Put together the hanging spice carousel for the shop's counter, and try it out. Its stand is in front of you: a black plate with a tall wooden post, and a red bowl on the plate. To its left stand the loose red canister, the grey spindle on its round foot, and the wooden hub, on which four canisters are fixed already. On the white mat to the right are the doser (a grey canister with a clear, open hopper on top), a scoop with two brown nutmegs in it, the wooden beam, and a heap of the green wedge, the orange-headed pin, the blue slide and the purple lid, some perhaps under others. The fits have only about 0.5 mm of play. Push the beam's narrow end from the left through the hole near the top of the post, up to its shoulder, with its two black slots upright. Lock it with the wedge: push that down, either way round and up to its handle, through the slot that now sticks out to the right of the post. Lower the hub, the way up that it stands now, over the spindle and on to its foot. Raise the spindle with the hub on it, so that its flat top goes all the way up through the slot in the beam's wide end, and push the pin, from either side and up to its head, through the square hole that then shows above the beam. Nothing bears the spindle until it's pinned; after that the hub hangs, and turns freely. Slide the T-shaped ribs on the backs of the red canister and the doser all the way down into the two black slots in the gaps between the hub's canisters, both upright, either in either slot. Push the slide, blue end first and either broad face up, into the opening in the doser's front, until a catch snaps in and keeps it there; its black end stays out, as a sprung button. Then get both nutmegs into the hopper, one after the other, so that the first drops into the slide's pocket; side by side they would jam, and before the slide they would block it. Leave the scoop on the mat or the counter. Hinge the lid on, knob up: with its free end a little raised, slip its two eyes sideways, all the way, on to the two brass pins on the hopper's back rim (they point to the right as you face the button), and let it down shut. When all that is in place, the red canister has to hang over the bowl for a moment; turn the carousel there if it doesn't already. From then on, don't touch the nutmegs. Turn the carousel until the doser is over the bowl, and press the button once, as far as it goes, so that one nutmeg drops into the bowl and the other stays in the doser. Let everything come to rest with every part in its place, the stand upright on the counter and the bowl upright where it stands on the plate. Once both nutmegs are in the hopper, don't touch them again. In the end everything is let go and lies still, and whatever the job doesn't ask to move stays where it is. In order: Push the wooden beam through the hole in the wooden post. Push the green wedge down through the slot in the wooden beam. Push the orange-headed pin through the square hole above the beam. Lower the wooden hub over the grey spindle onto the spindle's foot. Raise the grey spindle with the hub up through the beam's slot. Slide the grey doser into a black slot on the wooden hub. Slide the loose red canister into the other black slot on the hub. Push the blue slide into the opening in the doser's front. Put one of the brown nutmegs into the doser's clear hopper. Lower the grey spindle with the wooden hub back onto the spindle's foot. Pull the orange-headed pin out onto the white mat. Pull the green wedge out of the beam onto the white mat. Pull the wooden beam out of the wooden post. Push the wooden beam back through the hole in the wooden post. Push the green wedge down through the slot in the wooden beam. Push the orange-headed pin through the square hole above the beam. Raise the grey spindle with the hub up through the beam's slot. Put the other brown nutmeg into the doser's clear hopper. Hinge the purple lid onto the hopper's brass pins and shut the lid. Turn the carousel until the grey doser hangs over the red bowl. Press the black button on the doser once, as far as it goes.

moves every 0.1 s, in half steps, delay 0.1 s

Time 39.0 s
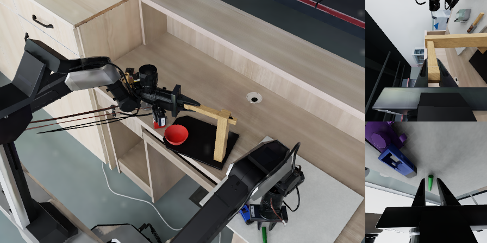C549 R560764369500599486600499495026 L512712448593500464500600501018

R499510494498502500473 L503496497
R499506494498502500473 L503498497
R499502496500500500487 L503496497
R500502498500500500489 L503496497
